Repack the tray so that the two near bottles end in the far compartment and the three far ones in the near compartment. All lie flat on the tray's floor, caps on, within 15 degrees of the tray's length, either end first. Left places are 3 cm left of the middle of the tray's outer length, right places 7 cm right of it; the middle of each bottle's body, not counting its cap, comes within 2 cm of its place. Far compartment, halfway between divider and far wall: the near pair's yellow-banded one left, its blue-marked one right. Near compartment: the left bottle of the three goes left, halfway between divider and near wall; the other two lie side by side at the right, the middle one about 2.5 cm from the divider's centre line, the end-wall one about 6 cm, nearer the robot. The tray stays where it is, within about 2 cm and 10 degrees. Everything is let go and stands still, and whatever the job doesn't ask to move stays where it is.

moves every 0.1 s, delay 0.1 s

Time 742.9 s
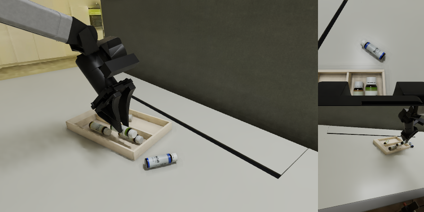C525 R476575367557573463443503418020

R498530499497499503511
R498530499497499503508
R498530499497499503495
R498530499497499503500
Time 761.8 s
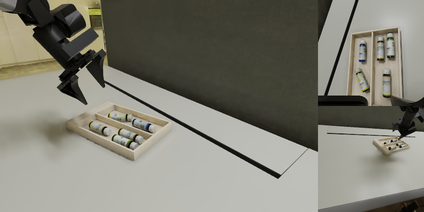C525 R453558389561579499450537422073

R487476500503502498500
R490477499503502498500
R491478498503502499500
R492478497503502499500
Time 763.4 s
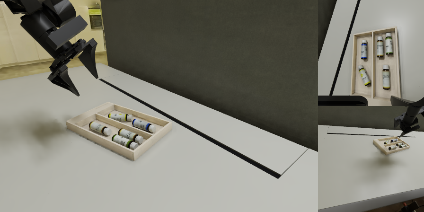C525 R449552389562579500449540424073

R502501502
R502501503
R502501502
R502501502
R502502502
R501504501
R501504500
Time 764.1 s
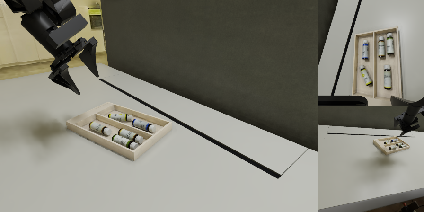C525 R450551389562578500449541424073

R500504499
R500502500
hold
hold
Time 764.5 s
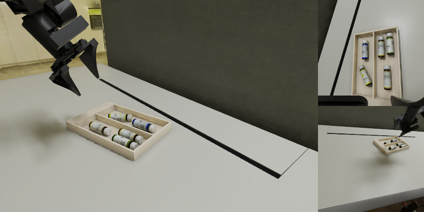C525 R450552389562579500449540424073

R500498500498495502464
R500495500497491504464
R504501505495484507478
R507509510494479510500
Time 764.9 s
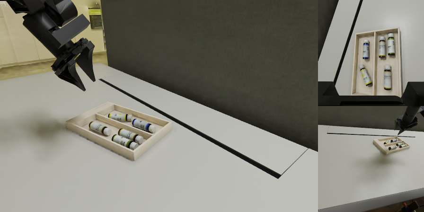C525 R450550391561579502453538420031

R512523514495476510507
R513534516495475510500
R507533514497478509500
R508527519500479507500
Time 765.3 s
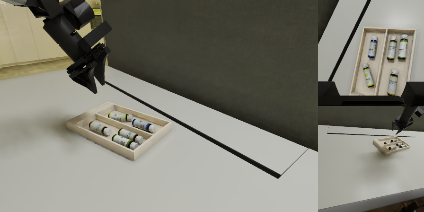C525 R456559394554584508466530411037

R509518521502480505500
R512511524504481502500
R510507519504485501500
R507508513504487502500
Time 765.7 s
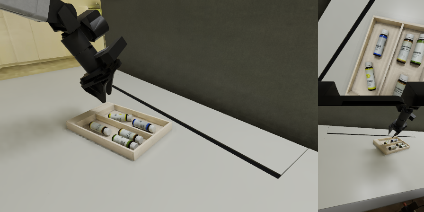C525 R459566399549586514479527406037

R506509512504490502500
R506509511504491501500
R505508510503492501500
R505506510503493501500
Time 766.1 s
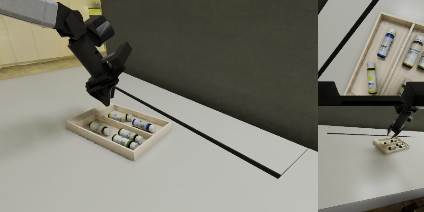C525 R460570400546587517485526405037

R506505510504494500500
R505505508504494501500
R504505506503495501500
R505504507503496501500
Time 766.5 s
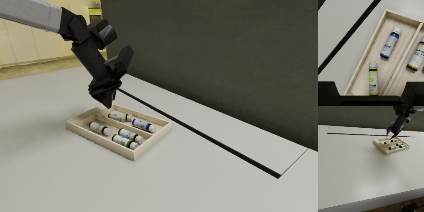C525 R461572401544587519489527404037

R504501506503496500500
R503499505503497500500
R502498504503497500500
R502498504503498500500
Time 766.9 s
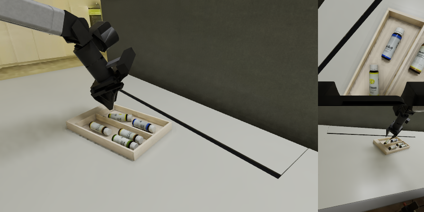C525 R462572402544587520490527404037

R501498504504498500500
R502498504503498500500
R502499503
hold
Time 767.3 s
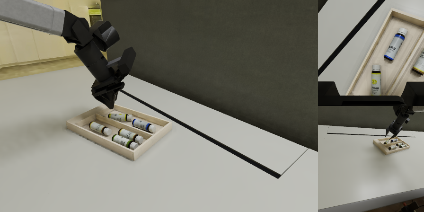C525 R462572403544587523491529405037

hold
hold
hold
hold
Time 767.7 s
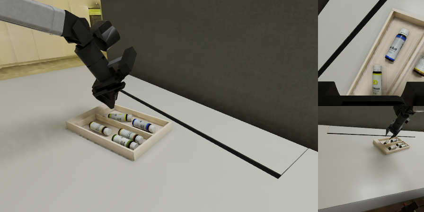C525 R462572403544587524492530405037

hold
R502511499
R505519500
R506523500
R507527498500500501500
R507523498
R508516499
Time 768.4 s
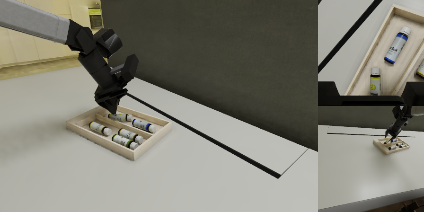C525 R464578403543587523492530405037

R507512500
R505512501
R503514501
R502514501
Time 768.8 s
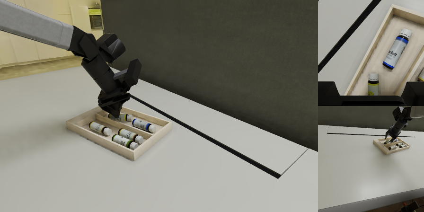C525 R465581403544587524492530405037

R503512501
R503508501
R504505501
R503504500
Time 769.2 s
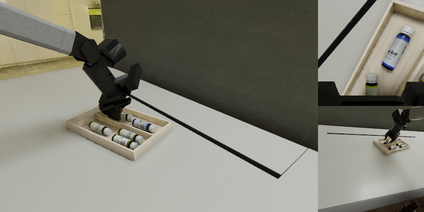C525 R466583403544587524492530405037

R502504500
R501504500
R501504500
R501504500
R501502500
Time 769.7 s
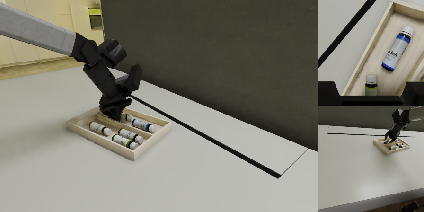C525 R466584403544587524492530405037

hold
hold
hold
R500500499500500500473
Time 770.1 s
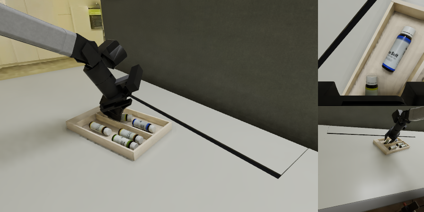C525 R466584403544587524492531405037

R500500500500500500473
R500500500500500500484
R500500499500501500490
R500500499500501500490
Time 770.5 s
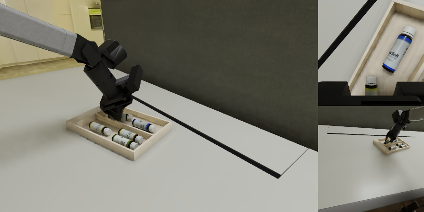C525 R466584403544587525492531405020

R500500499500501500490
R501491500
R501481501501500499490
R501471501502500498490
R500462501502500498490
R501453501503500497490
R502443502504500496490
R503436503505500495490
R505430505507500493490
R505426506508505493490
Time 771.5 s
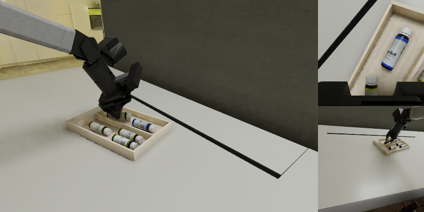C525 R466580403544586525492531405020

R504427504508509493490
R500437501507515496490
R497447499506520498490
R495462496504524500490
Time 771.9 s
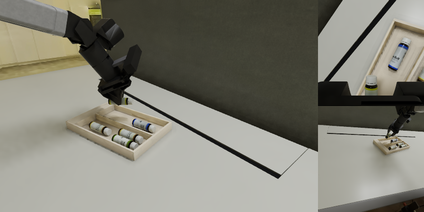C525 R468569404549583525485537408020

R491472497503526501490
R490480500503525500490
R491485502504523499490
R494488502503520499490
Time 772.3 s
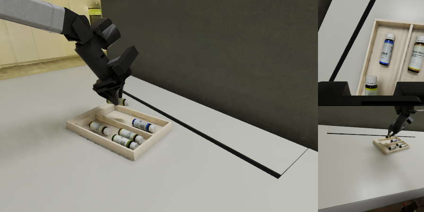C525 R466569403551585515465536414020

R495493499502517499490
R496497497501514500490
R496499497500511500490
R495502498500509500490
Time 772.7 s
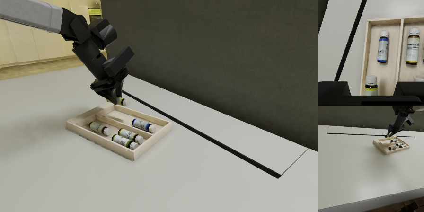C525 R466569403553584511454539420020

R494505498499507500490
R493508499498507501490
R492510499498506501490
R492509499498505501490
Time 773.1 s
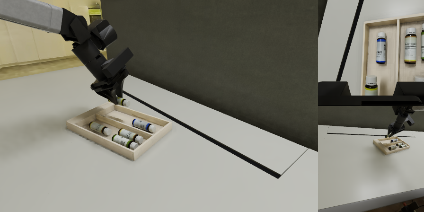C525 R466571403553585508450539422020

R493503499498503500490
R494499499499503500490
R494498499
R494498499
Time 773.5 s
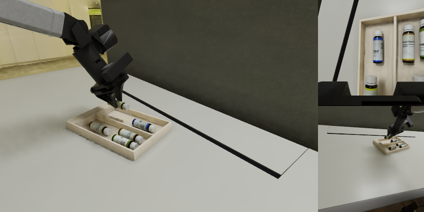C525 R466572402552585508449538423020

R494498499
R494498499
R494498499
R496498499
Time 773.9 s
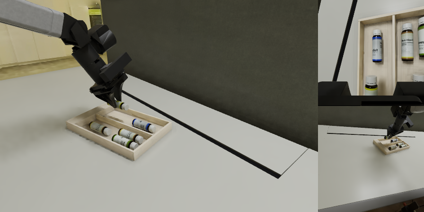C525 R465573403552585506448538423020

R499496498
R501495499
R502494500
R502493501
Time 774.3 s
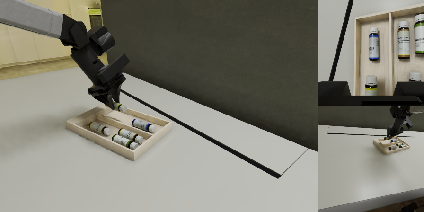C525 R464574402552585505447536423020

R503493501
R503493501
R503493501
R503493501
R502493502
R502493502
R502493502
R502493502
R502494502
R501494502
R501495502
R501496502
hold
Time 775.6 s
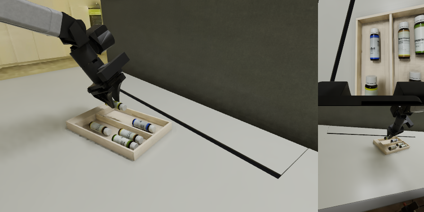C525 R464572402552585505448537423020

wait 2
R505508499
R509515497
R510519497499500499490
R510524498
R507529499
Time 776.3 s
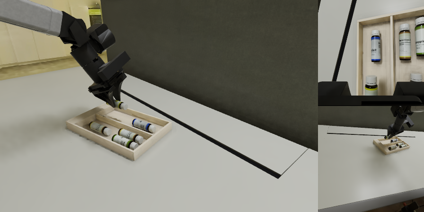C525 R466572402553584506447538424020

R505535500
R503541499497499501490
R502546498496499502490
R500548496495500503490
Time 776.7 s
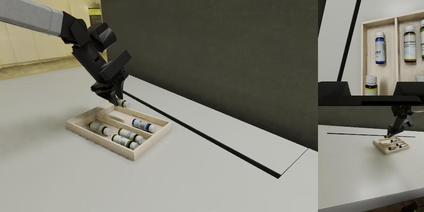C525 R467571403555583508448541425020

R499546495495500503490
R500540495496500503514
R501533496497500502510
R501532497497500502508
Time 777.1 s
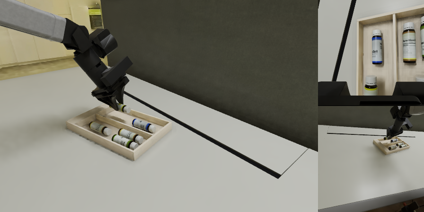C525 R467575403554584507448540425035

R501532496497500502495
R500532496496500502500
R499531495496500502500
R499525495496500502500
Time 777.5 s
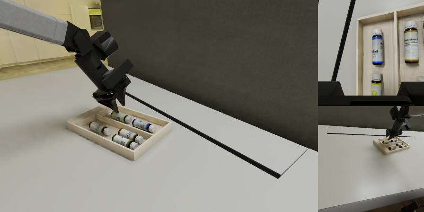C525 R467580403554584506448539424030

R500514496
R503493500500499499500
R505478503503499497500
R503470502503500497500
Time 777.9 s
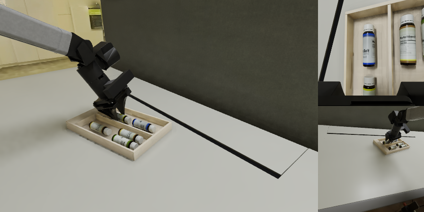C525 R467584402552585504447536423030

R502463502503500497500
R499457500502500498500
R497450499
R493428496504500497500
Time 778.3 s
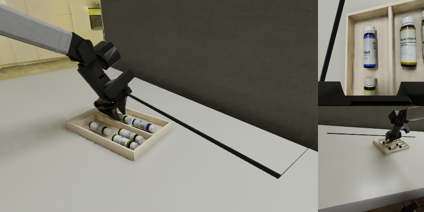C525 R467583401552585504447536423030

R491408494506500495500
R491418494506500495500
R485433490504500496500
R477455484
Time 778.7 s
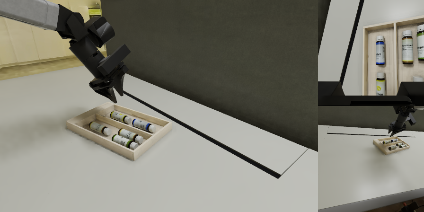C525 R467561402558581510450545426030

R466480477496500504540
R465489477495500505540
R467487482496500504531
R465477483498500503509
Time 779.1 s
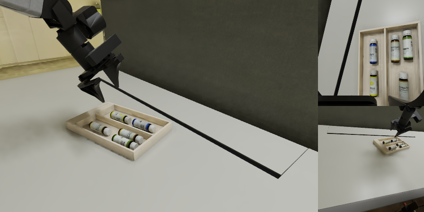C525 R461562394554584505448538424074

R463466484
R468464487
R475467490503501499500
R480474493503501499500
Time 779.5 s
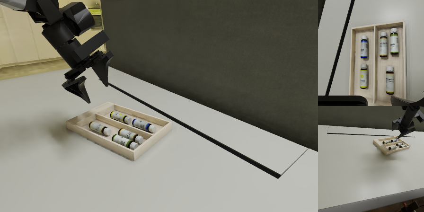C525 R454556391554584505449537423074

R483483493
R487485496
R489484499503501499500
R490483500503501499500
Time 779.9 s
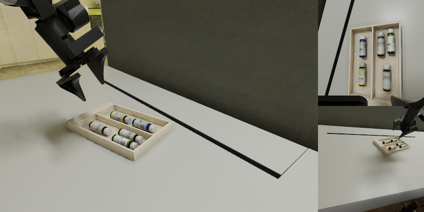C525 R452556389553585504448536422074

R490482500503501499500
R491481501504501499500
R492482501503501499500
R495486501
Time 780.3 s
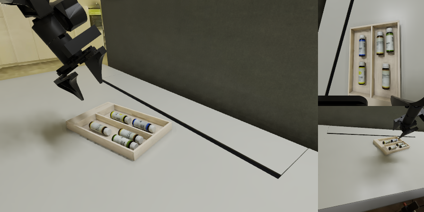C525 R451553390554584505448538423074

R497494499
R498502497
R498506496
R498506496
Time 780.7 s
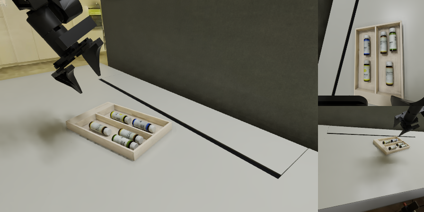C525 R450550390555583507448541424074

R498506496
R498506496
R499505497
R500504498
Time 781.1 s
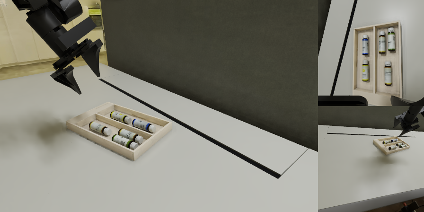C525 R450551390554584506448539424074

R500502499
R501502500
R501502500
R501502500
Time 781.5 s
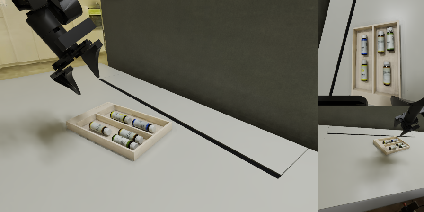C525 R450551389554584506448539424074

R501502500
hold
hold
hold
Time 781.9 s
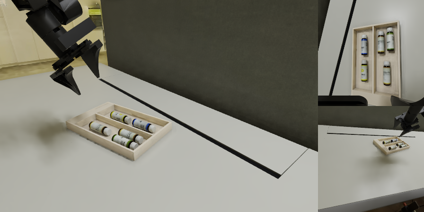C525 R450551389554584506448539424074

hold
hold
hold
hold
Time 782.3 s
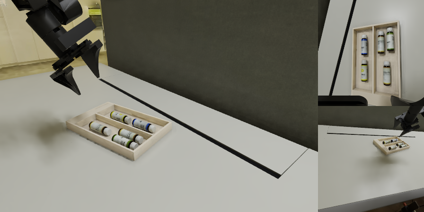C525 R450551389554584506448539424074

hold
hold
hold
hold
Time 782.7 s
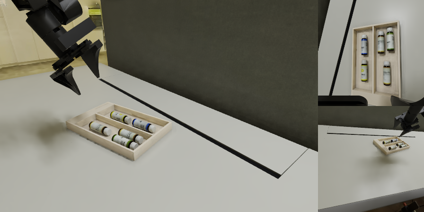C525 R450551389554584506448539424074

done
